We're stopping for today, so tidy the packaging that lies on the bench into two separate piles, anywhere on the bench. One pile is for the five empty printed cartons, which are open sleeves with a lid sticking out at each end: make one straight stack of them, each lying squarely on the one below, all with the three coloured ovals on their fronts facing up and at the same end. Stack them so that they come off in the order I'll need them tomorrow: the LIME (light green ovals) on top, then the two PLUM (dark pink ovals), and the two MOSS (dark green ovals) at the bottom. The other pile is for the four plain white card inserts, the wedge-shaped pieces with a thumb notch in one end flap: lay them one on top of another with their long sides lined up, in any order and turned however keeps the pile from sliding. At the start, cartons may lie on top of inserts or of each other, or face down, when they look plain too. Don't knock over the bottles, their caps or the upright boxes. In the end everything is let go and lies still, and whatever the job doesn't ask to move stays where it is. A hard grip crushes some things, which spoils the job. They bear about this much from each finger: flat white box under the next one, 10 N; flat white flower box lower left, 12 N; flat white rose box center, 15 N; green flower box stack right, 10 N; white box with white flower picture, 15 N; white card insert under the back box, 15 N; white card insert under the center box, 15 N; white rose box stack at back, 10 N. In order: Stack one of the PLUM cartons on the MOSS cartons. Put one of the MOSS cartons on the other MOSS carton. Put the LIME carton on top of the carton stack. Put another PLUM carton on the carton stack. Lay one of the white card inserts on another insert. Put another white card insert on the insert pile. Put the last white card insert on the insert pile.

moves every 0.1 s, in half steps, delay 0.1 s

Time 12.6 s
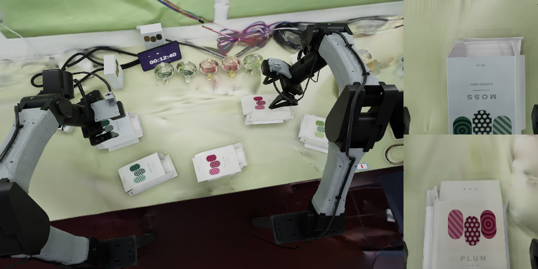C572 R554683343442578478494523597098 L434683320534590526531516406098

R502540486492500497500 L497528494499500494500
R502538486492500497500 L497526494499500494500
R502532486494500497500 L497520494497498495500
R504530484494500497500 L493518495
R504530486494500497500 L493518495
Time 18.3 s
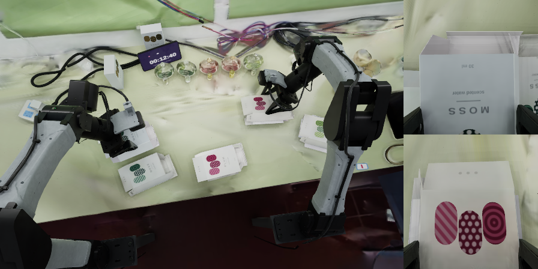C572 R554693340443578475494526596077 L450680307540590515539498408073

hold
hold
L509502477
L521504454
L531504436
L533502436502496498500
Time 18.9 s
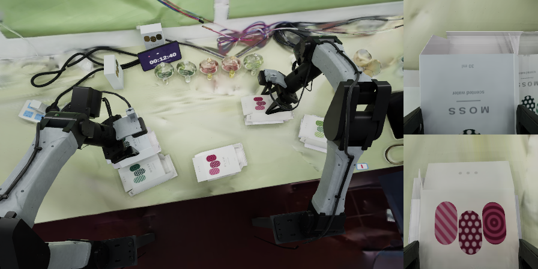C572 R554693340443578475494526596077 L453680299540591514538498407073

L529504437
L520504458500494498500
L514514472
L511522479
L512526475
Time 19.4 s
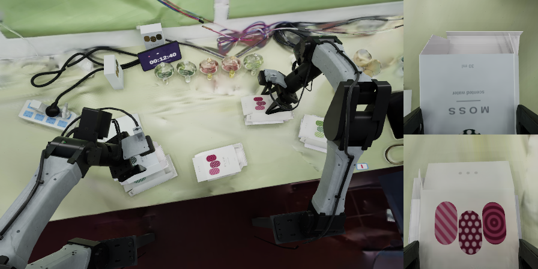C572 R554693340443578475494526596077 L458682289540590515539498408073

L509522481
L508516487
L503516496
L502518500
L499520504
